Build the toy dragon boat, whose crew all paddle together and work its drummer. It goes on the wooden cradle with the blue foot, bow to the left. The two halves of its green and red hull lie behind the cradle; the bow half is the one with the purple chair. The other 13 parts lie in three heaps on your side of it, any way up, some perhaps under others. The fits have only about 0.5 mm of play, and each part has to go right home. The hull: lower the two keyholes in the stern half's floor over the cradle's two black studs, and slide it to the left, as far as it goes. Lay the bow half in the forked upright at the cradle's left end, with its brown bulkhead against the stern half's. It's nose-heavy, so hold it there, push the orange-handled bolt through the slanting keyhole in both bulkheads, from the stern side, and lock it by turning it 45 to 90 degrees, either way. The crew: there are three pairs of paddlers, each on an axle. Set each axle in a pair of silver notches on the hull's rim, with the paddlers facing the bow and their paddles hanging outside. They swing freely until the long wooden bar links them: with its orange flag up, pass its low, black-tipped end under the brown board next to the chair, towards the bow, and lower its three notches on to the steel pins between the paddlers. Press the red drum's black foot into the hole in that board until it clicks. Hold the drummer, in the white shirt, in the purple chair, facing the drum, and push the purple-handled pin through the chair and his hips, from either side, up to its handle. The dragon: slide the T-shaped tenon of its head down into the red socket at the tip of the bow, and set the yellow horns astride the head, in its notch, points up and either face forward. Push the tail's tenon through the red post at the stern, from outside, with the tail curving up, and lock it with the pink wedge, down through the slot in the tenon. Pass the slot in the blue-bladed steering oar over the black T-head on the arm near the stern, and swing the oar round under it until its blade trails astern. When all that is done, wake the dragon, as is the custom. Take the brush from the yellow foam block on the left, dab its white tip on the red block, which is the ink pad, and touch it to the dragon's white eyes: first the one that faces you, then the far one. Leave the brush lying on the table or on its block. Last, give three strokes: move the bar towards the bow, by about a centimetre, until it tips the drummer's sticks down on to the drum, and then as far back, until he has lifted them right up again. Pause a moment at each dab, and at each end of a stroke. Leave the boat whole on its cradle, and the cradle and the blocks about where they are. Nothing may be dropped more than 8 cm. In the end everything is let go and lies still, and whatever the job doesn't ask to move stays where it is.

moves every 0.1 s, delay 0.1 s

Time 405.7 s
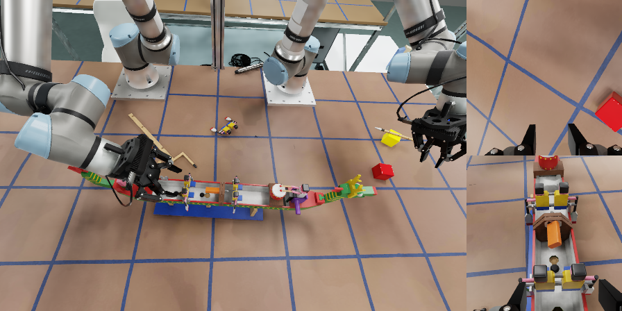C560 R469636301571571497496501400070 L661625321527589462453546575033

L547505594512441529500
L537501590512444526500
L528498585512448523500
L520496578511453520500
L514494569510459517500
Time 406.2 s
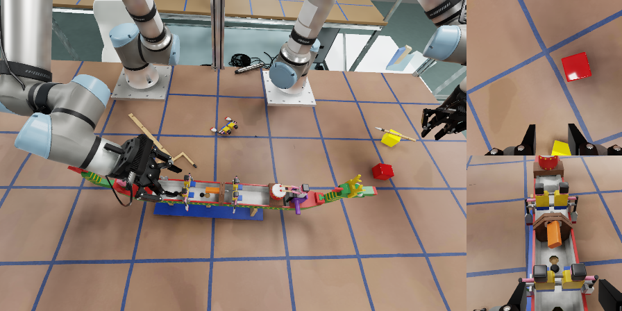C560 R469636301571571497496501400070 L677627351512599489406515530033

L509494559509465514500
L506494547507472511500
L503495533505480508500
L501497521504488505500
L500498512502493503500
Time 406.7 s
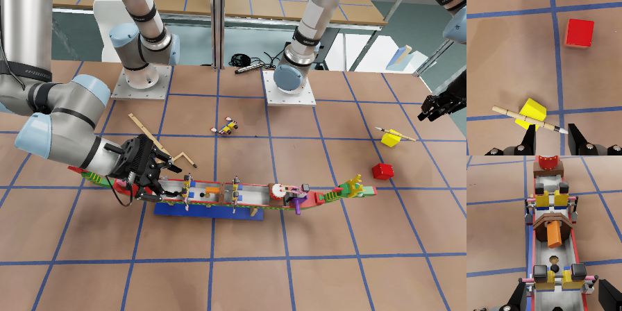C560 R469636301571571497496501400070 L679625365502600499400502502033

L500499506501497501500
L500499502
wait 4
R500494500
R500488500
R500482500
